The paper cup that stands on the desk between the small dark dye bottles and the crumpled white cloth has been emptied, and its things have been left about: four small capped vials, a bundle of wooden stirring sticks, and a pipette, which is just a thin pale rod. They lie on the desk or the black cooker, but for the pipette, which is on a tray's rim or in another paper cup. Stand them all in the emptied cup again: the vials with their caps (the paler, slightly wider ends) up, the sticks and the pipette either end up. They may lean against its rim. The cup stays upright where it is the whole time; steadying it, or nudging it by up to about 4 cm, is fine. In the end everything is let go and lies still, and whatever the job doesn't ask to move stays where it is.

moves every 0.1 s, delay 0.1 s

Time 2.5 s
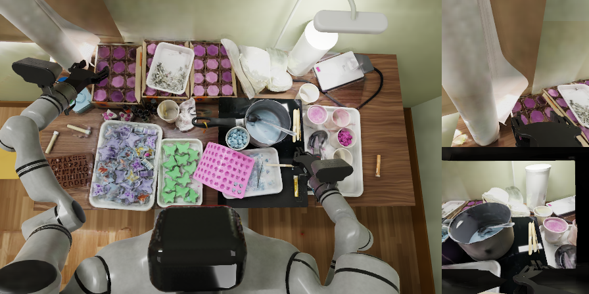C580 R581703285488570570599510507002e569639177 L417689344519559579597500477066e425646232

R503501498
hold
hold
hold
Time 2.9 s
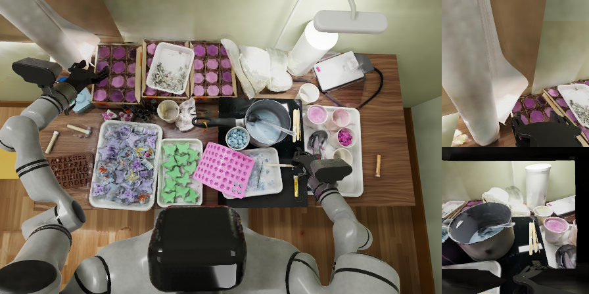C580 R581703284489570570599509507000e573637176 L417689344519559579597500477066e425646232

R503494504500500500514
R506488508500501500510
R506486513500501499508
R505489515e518501510
R504495518e520502513
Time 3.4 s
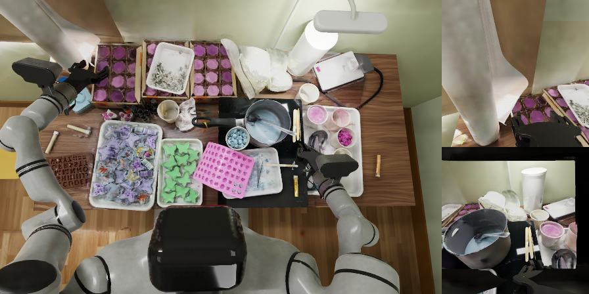C580 R584699288490571570599510504010e575638179 L417689344519559579597500477066e425646232

R504500519
R501505519
R499508518
R498510514
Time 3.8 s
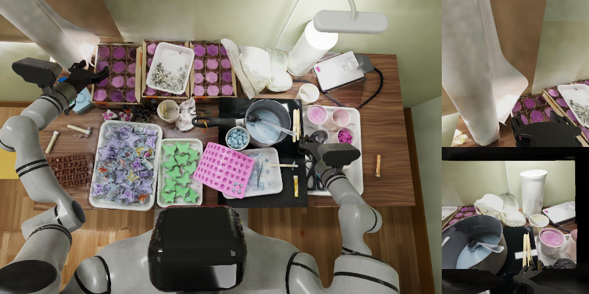C580 R585700295491571570600508505010e581640184 L417689344519559579597500477066e425646232

R497508512
R497505507501500500490e507499504
R497503503501500500490e508496500
R501502500
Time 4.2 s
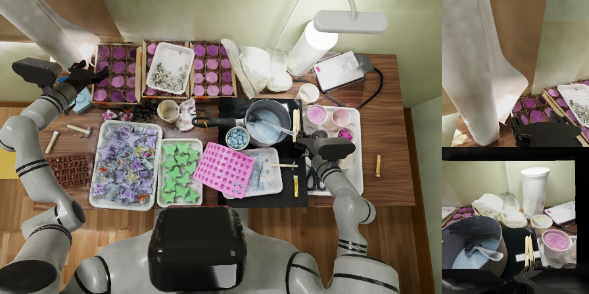C580 R584703299490570571599509505003e582642188 L417689344519559579597500477066e425646232

R502502499
R500502499
R500502499
R500502499
R500502499
R500502499
R499502499
R500502499
R500502499
R500502498
R499502498
R499501499
R501488496 L492503489496500502494
R502475492499499500499 L484505478492500503494
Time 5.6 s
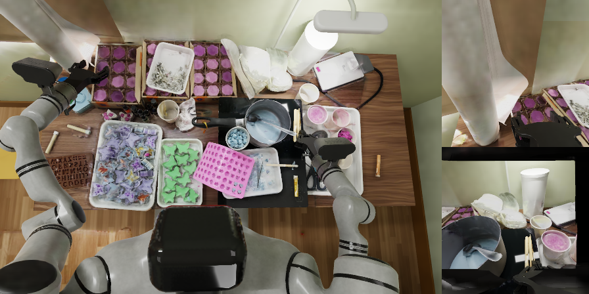C580 R585702298491570571600508505002e584640188 L416689343519560578597500477065e425646232

R509457505501488491499 L471510463483499507484
R513447517502477483499 L464514453476499511487
R498442530506467476499 L457515448472500514479
R478447533507461471499 L456516447470500514485
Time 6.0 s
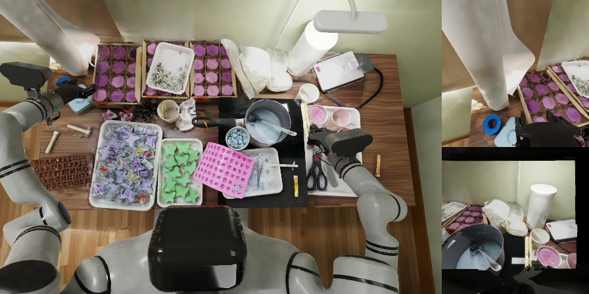C580 R588685302487571569596492526002e597634192 L405695327510580559597504477047e418642232

R456459530508460470499 L456514447471499513489
R444467527509461470499 L457512446472499513495
R436477521509463472499 L460509447474499512500
R434481519510465472499 L463506449476498511500
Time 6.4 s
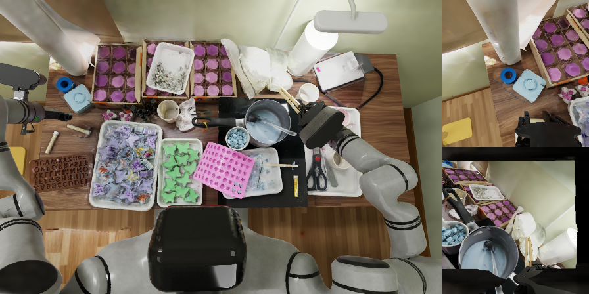C580 R570671313479572566556454568002e611625213 L388702304493598521596512475033e409634238

R431487514510465473499e486500569 L471506461482498509500
R429487514511465473499 L479507472487498507500
R426491510510465475499 L490505487493499504500
R424493508511464474499 L497501497
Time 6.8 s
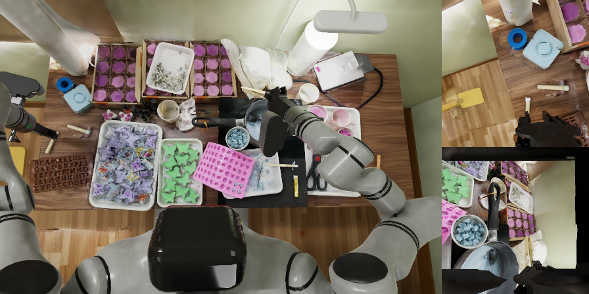C580 R543667318476573563495434575002e606623240 L378705290482598497595517474033e407630242

R426496506512464474499 Le495496498
R424496503512463474499 Le494496497
R425499501512463473499 L498499500
R424500499512461472499
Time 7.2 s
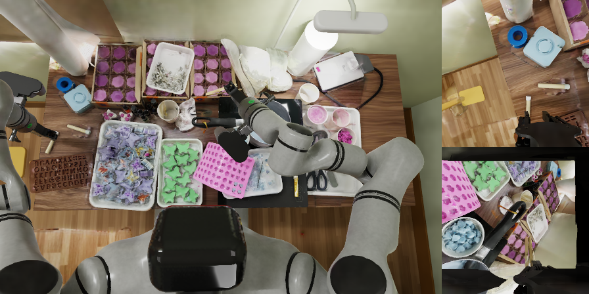C580 R515667321473575561435440546002e588616264 L377705290481598496595518473033e406629242

R426502497512460472499
R427503494511460473499e437478519
R433507492511461474499e441481510
R436509489510462476499
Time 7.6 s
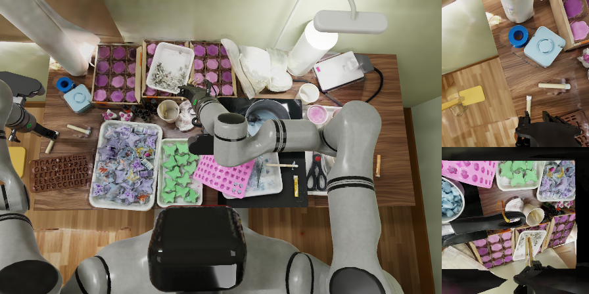C580 R488669322472577558404473489001e564606276 L377705290481598496595518473033e406629242

R452510490507470481499
R464510492505478487499
R482508494503489494499
R492503494500497499499
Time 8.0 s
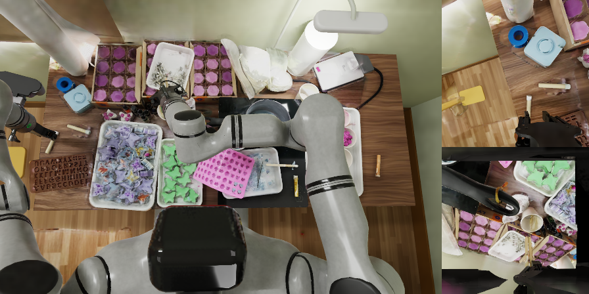C580 R471673320471579554412500452001e548601277 L377705290481598496595518473033e405629242

R497501497
R498500497
R497500497
R497500497
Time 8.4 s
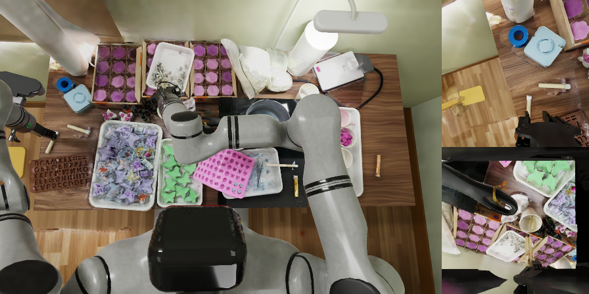C580 R470674320471579554413501451001e547601277 L377705290481598496595518473033e405629242

R498500497
R498501497
R498501497
R498501497
R498501497
R498501497
R498501497
R498500498
R499500498
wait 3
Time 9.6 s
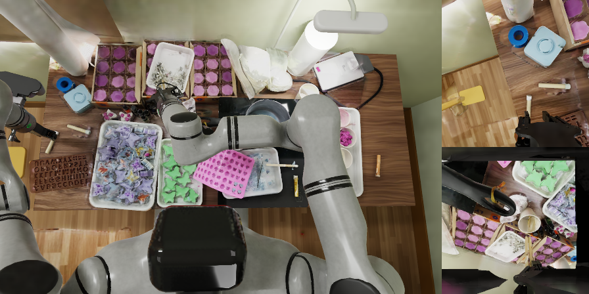C580 R470674319470579554413501451001e547601276 L377705290481598496595518473033e406629242

hold
R500512499 L499511505500501500500
R500525499 L497523510501503500500
R500534498 L498528513501503500494
R499534498 L498529512500502500494
R500534497 L499522509500502500495
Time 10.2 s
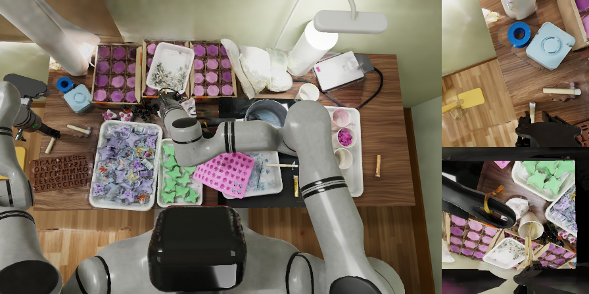C580 R470684319470579554413501451001e546606275 L375714292481598496594517472029e407628245

R500534497 L499516506
R500528498 L499510503500501500480
R499521498 L500507502500501500481
R499510499 L501503503501501500489
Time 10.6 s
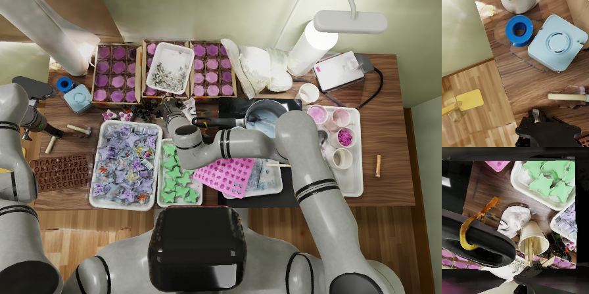C580 R470696318470579554413501451001e545613272 L375720294481598496594517471015e410627248

R500504499 L501501502
L502501500
L502501500
L502502500
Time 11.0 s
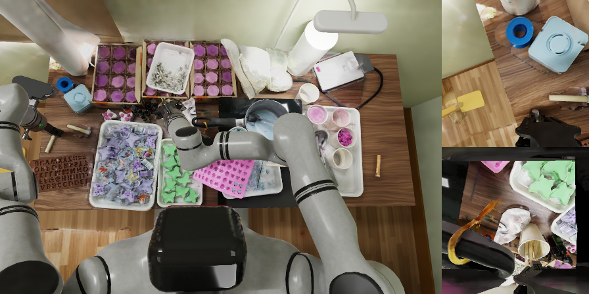C580 R470697318470579554413501451001e545615272 L374720294480598497594518470012e410627248

L502501500
L502501500
L502501500
L502501500
L502501500
L502501500
L502501500
L502501500
R500500500500501500514 L505488501
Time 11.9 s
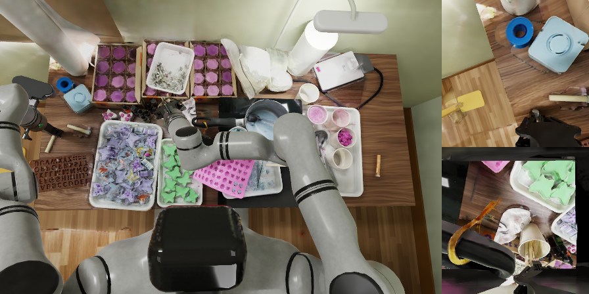C580 R470698318470579554413501451001e545614272 L374721294480598497594518470012e409627248

R500500500500501500510 L507475502
R503486494500500500507 L522469512506501495490
R507473489 L537469521511502491490
R529464496495513509505 L550471522516503488490
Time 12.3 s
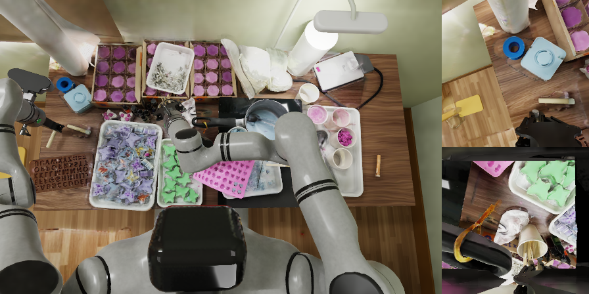C580 R470695316470579553413500451011e548614272 L382711299485599504594515470012e408630244

R550462504490525516505 L556472520519504487490
R567467511488530518512 L559475514522504485490
R572472510487532519510 L561475513524503484490
R576478507486533519514 L561476510525502484490
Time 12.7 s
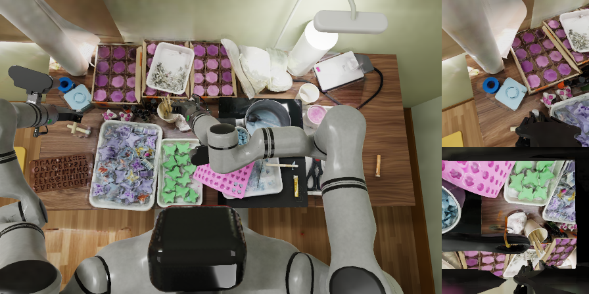C580 R488680315468579552405472485021e567611273 L406698308506594534594506467012e412638232

R576481504486533519509 L563476510526502484490
R577486501487532518505 L564477507526502485490
R578488498487532517500 L564477507527501485490
R578492495487531517500 L565478507525500485490e552509452
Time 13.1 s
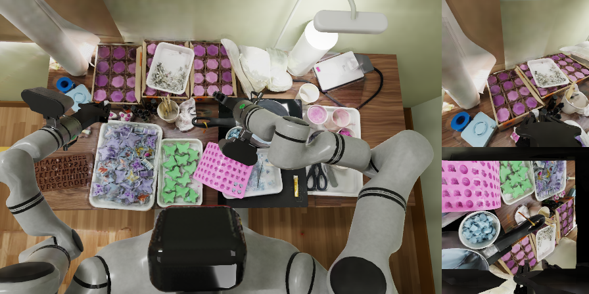C580 R517672315469580551422448535031e594612262 L432687312527571566593499463012e426649213

R578495492488530516500 L565479508524500486490e535499450
R578500488488530515500 L559481508522500490490
R577501486489530515500e535495434 L552486507518498491490
R575505482490529514500e526496432 L540493507512498494490e503495482
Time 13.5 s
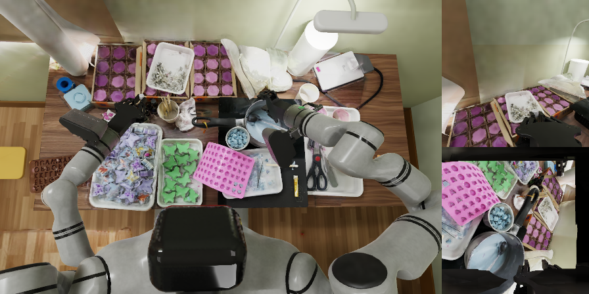C580 R547669312470581551460441570031e614610239 L460678316539539584591497459012e441650196

R574509479490529514500 L528501506508498496490
R573511477491528513500 L512503503504499499490
R572512475492528512500 L503501500e486498499
R569515472492528512500 L498499501e478498499
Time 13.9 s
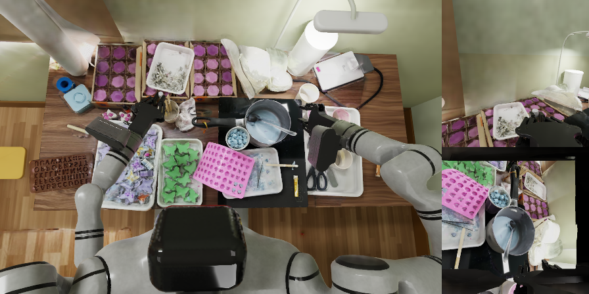C580 R577672304475581552504447585031e620608213 L470677318539528587592496460012e442648192

R567517471493528512500
R565519470495528512500e487506457
R563521469496528512500e485510462 Le483497500
R559524467497528512500 Le478496501
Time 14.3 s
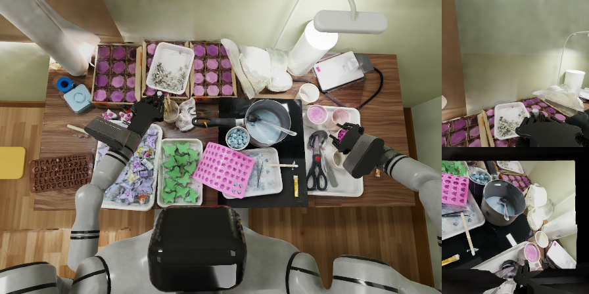C580 R605678293482582555545458578031e617607195 L470677318539528588592496460012e437648192

R558524466498529512500
R557525465499529512500
R556526465500530511500 Le484497502
R553529464502531511500 Le480496503
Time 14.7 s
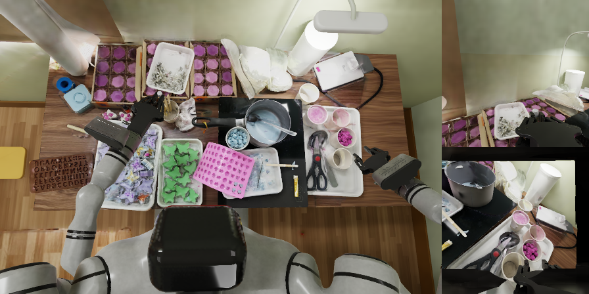C580 R629689278493581558579470553031e610612184 L470677318539528588592496460012e431647192

R552530464503531512500 L498501500
R548532464504532512500
R545531468505532512500
R533528477505525510500 Le489497502
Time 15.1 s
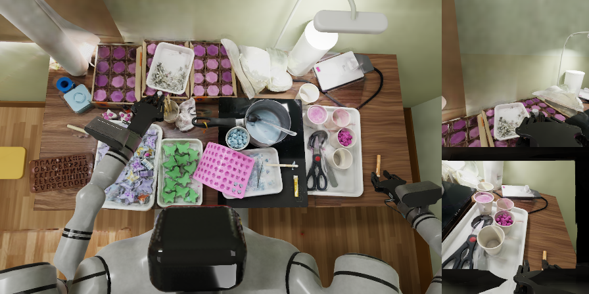C580 R651701262508579561598483510031e604619181 L470677318539528588592496460012e427646193

R524524487505520507500 Le487496503
R510512498504510504500
R501503502502502501500
R499498504
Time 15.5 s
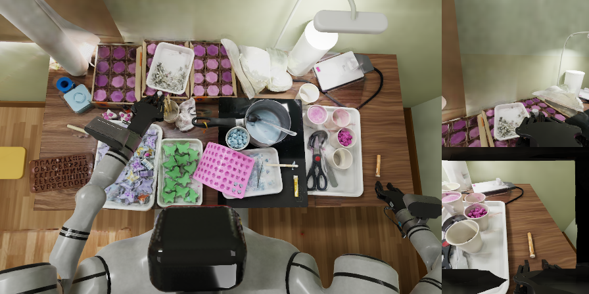C580 R660710256516577562599491486031e602624184 L470677318539528588592496460012e424645194

R499499503
R500498503
R500498502
R500498502
R500499502
R500499502
R500498502
R500498503
R500498503
R500498503
R504506510 L501506500500501501490
R508513518 L502513501
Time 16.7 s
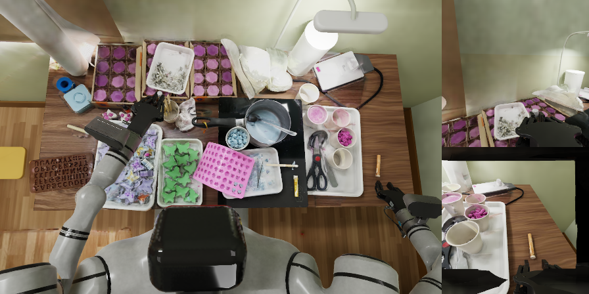C580 R660710256516576562599491486031e602625185 L470678318539528587591497460012e424645194

R507515525501499500495 L500516501e492499507
R507514526501499500495 L498516500e528509495
R505511521501499500495 L500515499
R503508517 L504514499500499495490
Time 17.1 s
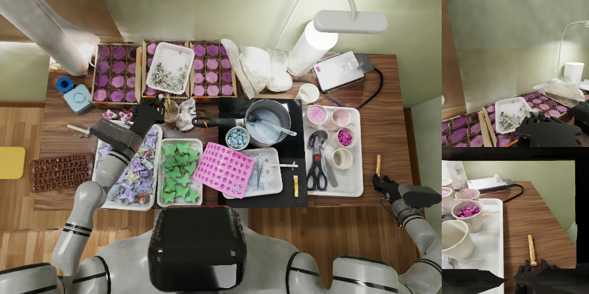C580 R663717263515577562599491487027e605628196 L470685318539529587591501458012e425646195

R501505511501500500480 L503514499
R501502507501500500481 L501515499e509503503
R501500503501500500489 L501514500e503502505
R500499502500500500495 L500515500
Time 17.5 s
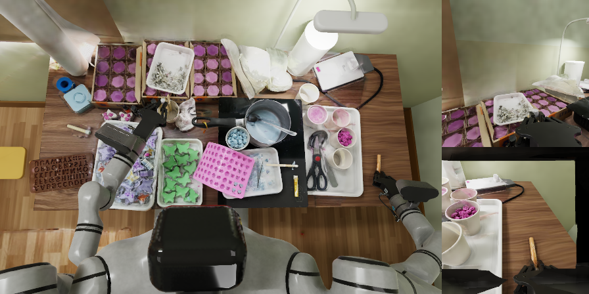C580 R663720266515576563599491487012e607629201 L470692317540528587591499459012e434648195

L500514500
L502513500
L502512501e501502507
L502512501e498502507
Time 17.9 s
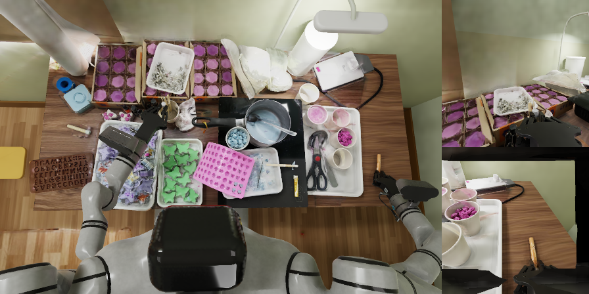C580 R663719267515576563599491487012e607629201 L470699317540529587591499459012e437650197

L500506500
hold
L501497501
hold
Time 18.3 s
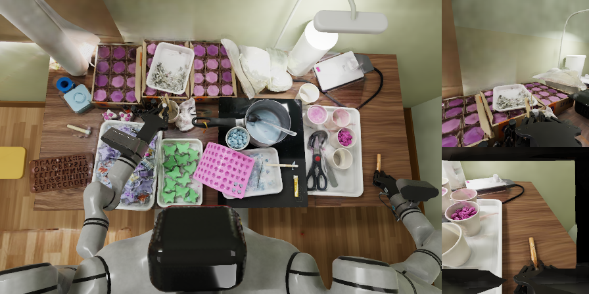C580 R663719267515576563599491487012e607629200 L470701317540529587591498459012e437650199

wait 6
R498487498 L500500500500500500514
R496473496499499500490 L500500500500500500510
R484462505496491500490 L495489492499500500508
R473457516493486499490 L491478484e475488476
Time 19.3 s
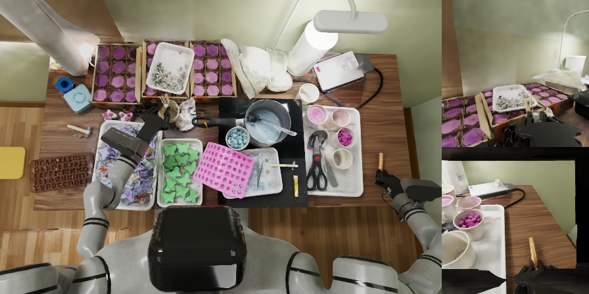C580 R661712268513577563599493489012e607626195 L470699316540528587591497459021e435649198

R461455526494481498490 L467488478489489501500
R457458526495479497490 L448502477479478499500
R475477514497488498490 L459505484486485503500
R473479516498487497490 L456508487485482502506
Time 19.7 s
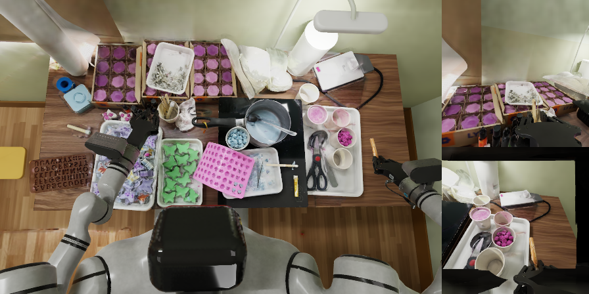C580 R645696278499581559599492513012e612615190 L460694309527541587596489476021e418642191

R457474521498482497490 L450507486479473496506
R445466531501477495490 L444508486477469494507
R445470528501476493490 L445510486477468493500
R442474526502476492490 L452508488479467492505
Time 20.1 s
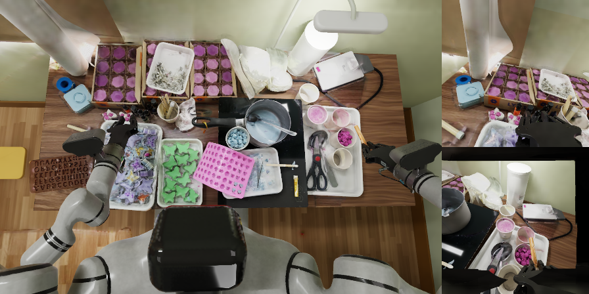C580 R627685287488582556592487538012e615610193 L439698304497565576596482519028e407637201

R441475526504476492490e506498516 L458507489481466491500
R439478525506474491490e505502518 L466508489483464491500
R438479525507474490490 L468509489483463493500
R436482523508474488490 L475509490485465495500e523505556
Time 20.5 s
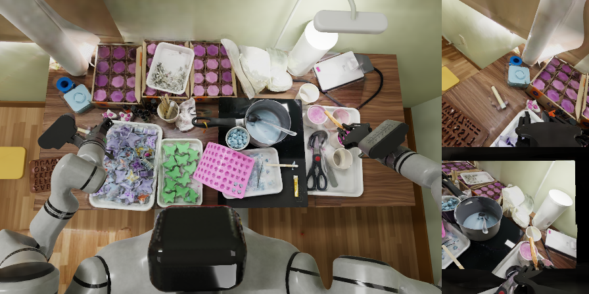C580 R602675298478581555570474566012e618608200 L419701299472584547570484570032e413642217

R436483523509473487490 L479509491486466497500
R435485521510472485490 L484512493489474500500
R434486520511472484490 L490513496493481501500
R432488518512470483490e493513549 L495508498496491501500
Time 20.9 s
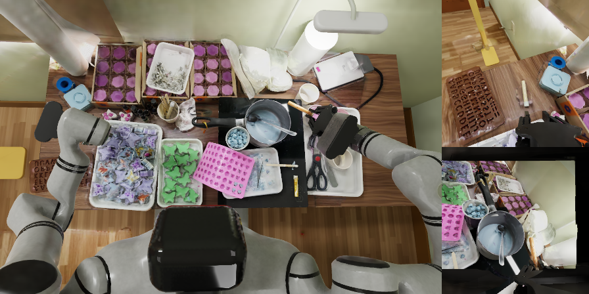C580 R575670306472579555534454582012e619609213 L410706295461591515532498595032e421643235

R431489518513469483490e487515555 L498501501
R428492515514469482490
R428493514515468480490
R427494512516467479490
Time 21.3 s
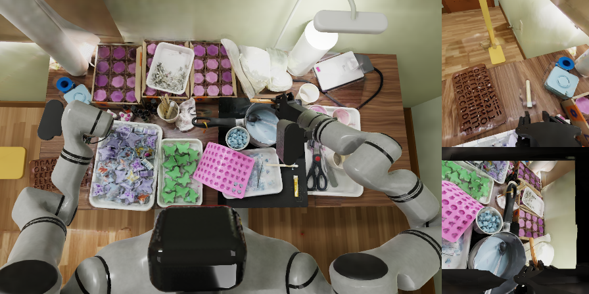C580 R548668312469578555482438577012e614613235 L409707295459591511527500596032e422642238

R427495511516466478490 Le494497501
R425498507516465477490 Le493496501
R426499506517464476490
R425502501517463474490
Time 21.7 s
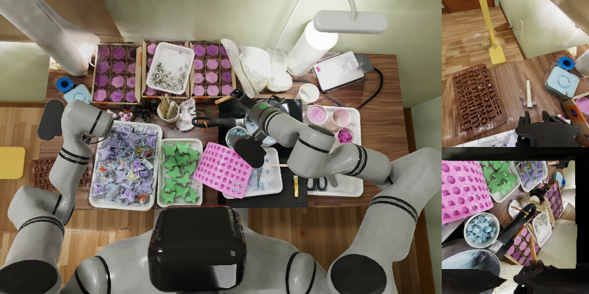C580 R519668316468576556430441541012e597613260 L409707295459591511527500596032e421641238

R426504499518462473490e429489538
R426506495517461472490e427487528
R430509493516462472490
R435511490516463472490
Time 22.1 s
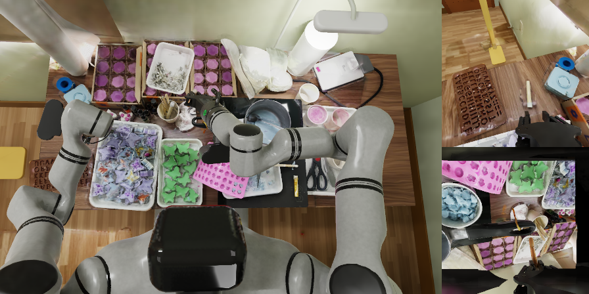C580 R491671317469576557405475482012e570608274 L409707295459591511527500596032e421641239

R440513487515464473490
R454514487511472479490
R466514488508480485490
R483509493504490492490
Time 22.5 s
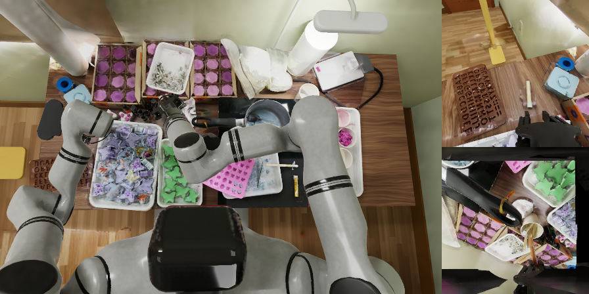C580 R471677313470576557421514440012e547602276 L409707295459591511527500596032e421641239

R493502496500497498490 Le496498501
Le496498501
hold
hold
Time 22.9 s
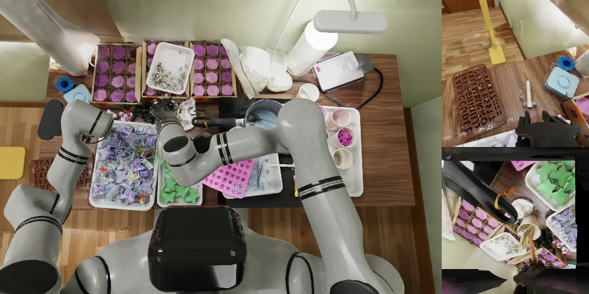C580 R468679312471577556426519436012e543602275 L409707295459591511527500596032e420641239

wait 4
R500513500500498500490 L493510501
R501525501499497500490 L486520503500501500500
R504534499 L482525502500501500495
R503534498 L483525503500501500495
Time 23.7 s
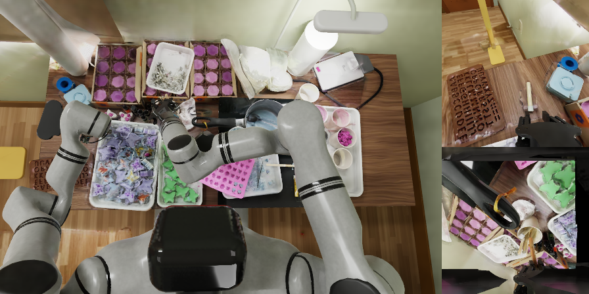C580 R468684313469577556427519434012e544605275 L405713296459591512528500596031e419641238

R503535497 L488519501500500500495
R503535497 L493513501
R503529497 L497508500500500500480
R502522496 L499505499500500500481
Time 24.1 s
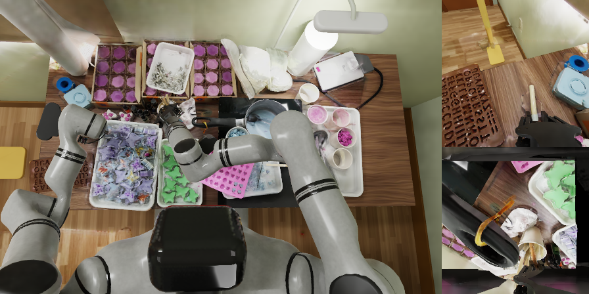C580 R470698313469577556427519434012e544612273 L401720297460591512528500596022e419641237

R500512497 L500503500500500500489
R500505498 L500502499
R499501498 L501502498
L501502498
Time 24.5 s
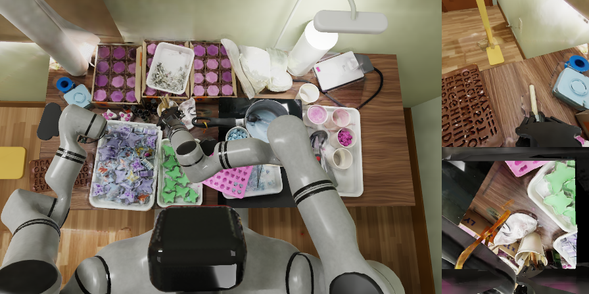C580 R470702313469577555427518434012e544615271 L400720298459590513528499596012e419641237

L501502498
L501502498
L501502498
L501502498
L501502498
L501502498
L501502498
L501502498
L501502498
R500500500500500500514 L504487498
R500500500500500500510 L507473498500499498490
R502486495500500501508 L519459505508492489490
R503472489 L531452511515484480490
